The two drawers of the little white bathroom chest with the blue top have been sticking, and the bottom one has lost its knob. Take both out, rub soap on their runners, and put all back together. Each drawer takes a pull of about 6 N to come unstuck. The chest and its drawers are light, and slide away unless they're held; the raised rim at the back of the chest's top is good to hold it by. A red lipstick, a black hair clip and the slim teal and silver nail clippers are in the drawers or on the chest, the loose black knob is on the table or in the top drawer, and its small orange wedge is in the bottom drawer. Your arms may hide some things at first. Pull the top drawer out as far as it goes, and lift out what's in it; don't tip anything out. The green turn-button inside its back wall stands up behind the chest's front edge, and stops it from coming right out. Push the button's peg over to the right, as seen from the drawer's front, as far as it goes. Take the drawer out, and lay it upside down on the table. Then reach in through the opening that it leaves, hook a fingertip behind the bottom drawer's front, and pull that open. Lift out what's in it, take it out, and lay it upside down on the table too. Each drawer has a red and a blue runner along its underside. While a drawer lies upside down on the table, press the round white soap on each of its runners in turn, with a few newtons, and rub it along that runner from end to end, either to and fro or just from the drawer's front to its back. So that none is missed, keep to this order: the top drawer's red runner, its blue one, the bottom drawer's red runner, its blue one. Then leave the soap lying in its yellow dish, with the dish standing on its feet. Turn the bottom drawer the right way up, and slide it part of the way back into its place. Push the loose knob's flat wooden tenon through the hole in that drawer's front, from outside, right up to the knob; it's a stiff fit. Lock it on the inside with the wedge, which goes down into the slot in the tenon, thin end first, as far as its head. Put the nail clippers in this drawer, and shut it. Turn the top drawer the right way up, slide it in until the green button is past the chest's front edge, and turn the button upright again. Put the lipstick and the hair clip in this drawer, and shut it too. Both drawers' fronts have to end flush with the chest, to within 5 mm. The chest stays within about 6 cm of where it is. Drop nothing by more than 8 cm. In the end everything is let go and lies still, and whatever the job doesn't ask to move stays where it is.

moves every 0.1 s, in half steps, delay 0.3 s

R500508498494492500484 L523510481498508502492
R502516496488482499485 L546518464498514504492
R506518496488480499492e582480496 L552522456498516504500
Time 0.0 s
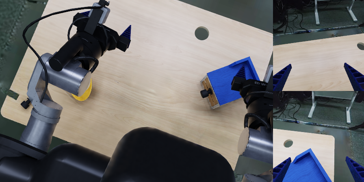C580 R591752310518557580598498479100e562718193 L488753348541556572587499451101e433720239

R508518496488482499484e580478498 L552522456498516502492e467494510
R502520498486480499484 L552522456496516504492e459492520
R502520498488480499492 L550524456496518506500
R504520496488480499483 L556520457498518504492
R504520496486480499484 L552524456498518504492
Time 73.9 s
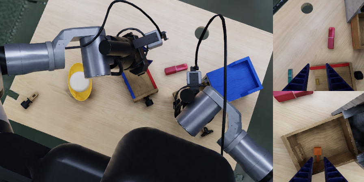C580 R548795290506597523600494502022e582707229 L513775326553582520534501406034e420689295

R506516502500500500493
R502504500500500500493
R502500500500500500488
R502500500500500498490
R502500500500500498491
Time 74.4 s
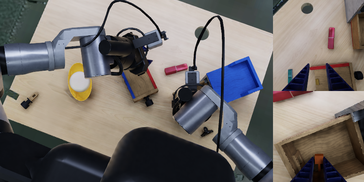C580 R548800291506597523600493501016e579708230 L513775326553582520534501406034e420689295

R504500500500500500494
R504500500500500500494
R500476504
R496452508
R493438512
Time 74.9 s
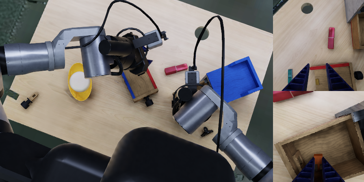C580 R548800291506597523600493500015e580707230 L513775326553582520534501406034e420689295

R496438506
R500464504
R500488504
R502496502
R502496502
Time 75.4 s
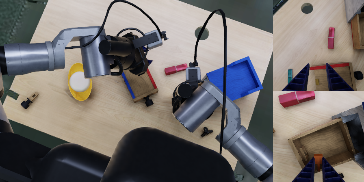C580 R547788292506597523600493500015e582706231 L513775326553582520534501406034e420689295

hold
R502498502
R502498502
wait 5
R481500479500492500490
R458500456500484502490
R447504441498480502490
R468504462498486502490
R466504464498486502490
R456502454498484502490
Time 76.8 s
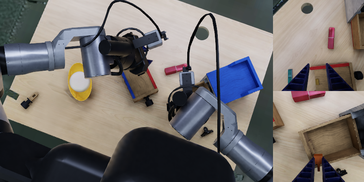C580 R540788285504597524599493510015e582707229 L513775326553582520534501406034e420689295

R445504441496480502490
R464502464498486502490
R464504464498486502490
R454506456498482502490e483516479
R441508445498478504490e477520477
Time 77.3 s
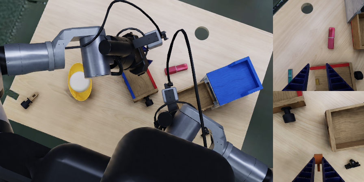C580 R531788275500598522597495522015e581709226 L513775326553582520534501406034e420689295

R462504464498488504490
R459514478498486502490
R445526481498480502490
R435532477498478502490
R465520488500488500490
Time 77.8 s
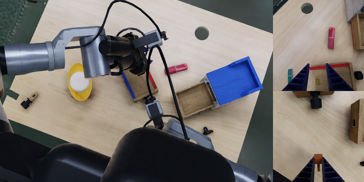C580 R520790267495598521593497536015e577712223 L513775326553582520534501406034e420689295

R464526494498488502490
R452540500498484502490
R450540498498484502490
R476540499500492500490
R494540500
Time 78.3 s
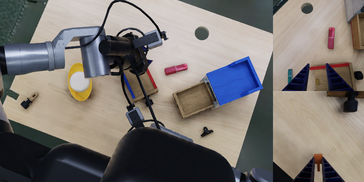C580 R507797264490598518587500550015e569714225 L513775326553582520534501406034e420689295

R500526496498498498515
R498508494498498500515
R498502496500500500511
R498502498
hold
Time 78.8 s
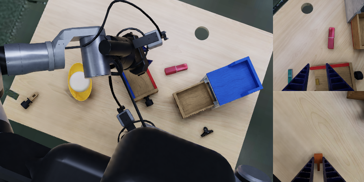C580 R504804264490598518585499553027e564715227 L513775326553582520534501406034e420689295

R498500496
R498502496
R498472494
R502442492
R498438496
R523456511504500504500
R547468522506502504500
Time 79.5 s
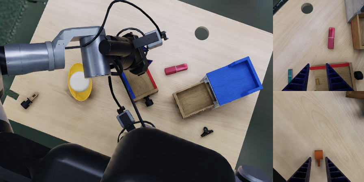C580 R505799263490598517585499553028e567714226 L513775326553582520534501406034e420689295

R561472529506504502500
R531480520
R533480520506502504500
R547474522506502504500
R561472527506504502500
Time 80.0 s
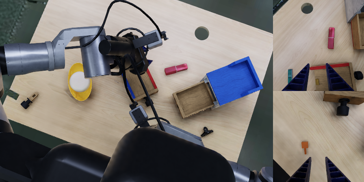C580 R515790267489597521586499551028e577710225 L513775326553582520534501406034e420689295

R533482522506502502500
R533482520506502504500
R547474524506502504500
R561472529506504502500
R533482520
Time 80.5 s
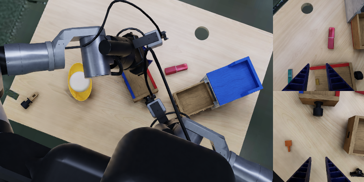C580 R526785272486596526587499550028e587706223 L513775326553582520534501406034e420689295

R535482520506502502500 L517510477500500498517
R547474522506502504500 L534518456500500496517
R563472529506502502500 L545524438498500496509
R535482520 L526514463
R535480520506502502500e519486481 L526514461500500498518
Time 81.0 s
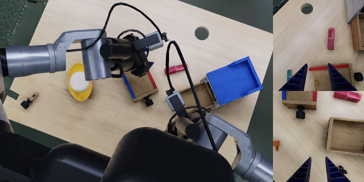C580 R539779278485594530588499547028e597699220 L517777322555581520534501406049e421692293

R547474522506502504500e525476475 L534520456502500496518
R563474527506506504500 L545524436498500496509
R537484518504504502500 L524516461
R539484516504504502500 L526516463500500498518
R549478520506502504500 L534522456502500498518
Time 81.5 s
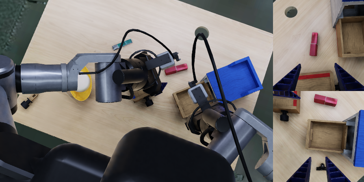C580 R552772284483592535589499546028e604692216 L525781310557580522535500406067e426701287

R565474529508504502500 L541526438498500496509
R541486518 L522518463
R541484518504504500500 L522520463500500500517
R551478522506504502500 L534522456502500498517e528534455
R567472531508504502500 L541526438500500498509e533536446
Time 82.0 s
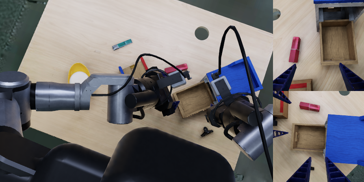C580 R563768289482590540590499543028e610684212 L533786299559578521535499406085e432709279

R541482520 L522518467
R541482520504504500500 L507508488
R551478524506502502500 L498504502
R569472531508504502500
R543482520504504502500
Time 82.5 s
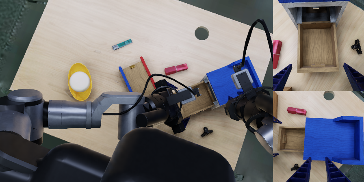C580 R574762294481588544591499541028e613677210 L540789291559577522535500406101e437714272

R543486522504504502500
R553486529508504504500
R566484533508506500500
R543492520504504500500
R519512517504504502500e494520500
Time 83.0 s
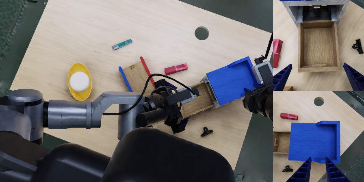C580 R589757301479584549592500539028e615673209 L539790291559577523536500407101e437714272

R507528514504504502500
R504534508504504502500
R504526506
R502524502
R502520504502500502500
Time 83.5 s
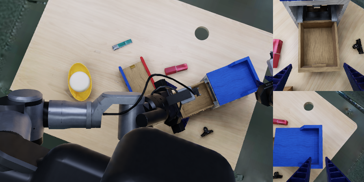C580 R593760305480582553593499536028e614675209 L539790291559577523536500407101e437714272

R502518504
R502520502
R500518502502502500500
R500516502
R498512498
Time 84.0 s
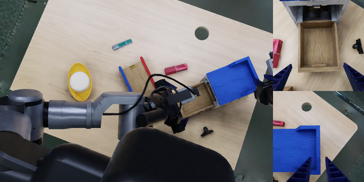C580 R593764307479581555593499536028e613679210 L539790291559577523536500407101e437714272

R500508498
R500506498
R500504498
R500504498
R500504498
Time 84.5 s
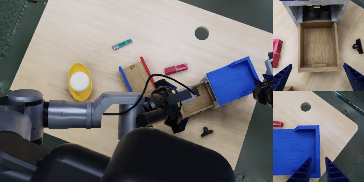C580 R593766307480581555593499535028e612680210 L539790291559577523536500407101e437714272

R500504498
R500504498
R498504498
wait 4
Re488526489
Re475550481
Re467558480
R504496502e463558484
R504496502e460556490
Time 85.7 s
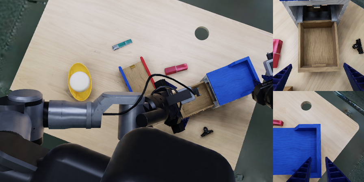C580 R593767307480581555593499536028e608687208 L539790291559577523536500407101e437714272

R504496502e456552494
R504496502e454550500
R504496500
R504496500
R504498500
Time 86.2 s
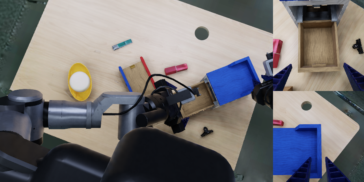C580 R593767307480581555593499536028e600698206 L539790291559577523536500407101e437714272

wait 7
R498512510 L502504498500498498500
R495526518500500502500 L506506496
R491530520 L516522501
R491528520 L526534509
R493516512 L525536513
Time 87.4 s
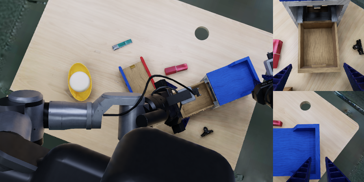C580 R593769308479581555593499536028e597701207 L540790290559577523536500407101e439715271

R498504504 L521532513
L514520509
L506510504
R498500502500500500493 L502504500500500500493
R498500502500500500493 L502500500500500500493
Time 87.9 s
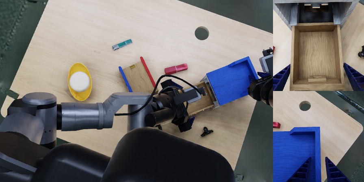C580 R592772311479581555594500535028e595703210 L546798293560577523537500407101e445716270

R500500502500500500486 L502500500500500500486
R500500502500500500486 L500500500500500500486
R498500502500500500489 L500500502500500500486
R498500500500500500492 L500498500500500498486
R500498500500500500494 L500498500500500498493
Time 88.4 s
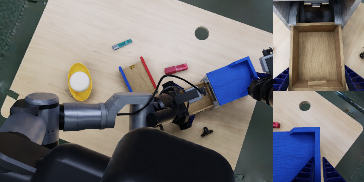C580 R592773311479581555594500535011e595703210 L546799293559577523537500407088e446716270

R500500500500500500495 L500500500500500500493
R500500502500500500495 L502500500500500500493
L492494500496500508490
L484490497493502516490
L476492493495502512490
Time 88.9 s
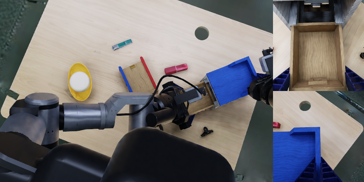C580 R592773311479581555593500536009e595703210 L546798292559578523537500407088e446715271

L472496491
L469498488
L471498489
R500498500500500500518 L484498491
R500498500500500500518 L496498496
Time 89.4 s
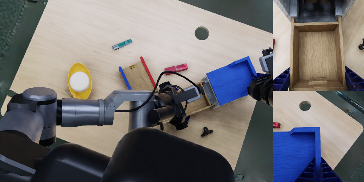C580 R592773311479581555593500536009e595703211 L540797291553582520536500407088e444714273

R500500500500500500512 Le498496510
hold
L502496502
hold
hold
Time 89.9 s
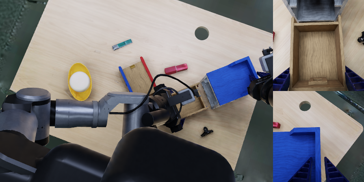C580 R592773311479581555593500535025e596702210 L538797290553582520536499407088e440714272

R505472486 L498488502494494490490
R509446472 L494480504487486481490
R509450474 L490484504487488483490
R483472477497504516510 L492480502485486481490
R459482474492510532510 L490474502481482475490
R457484474492514534516 L488474505479480473490
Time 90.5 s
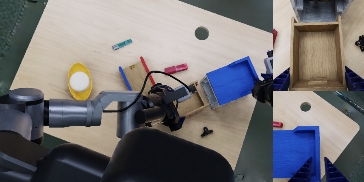C580 R593765307479581555594500535025e597701207 L537795290560578519542490410088e435714272

R455484474492512534511 L488474505479478473490
R453484474492512536515 L488472505479480473490
R455484474492514536511 L486472503479480475490
R453486476492512534514 L486472505479480475490
R451486478492512534509 L488472501479480475490
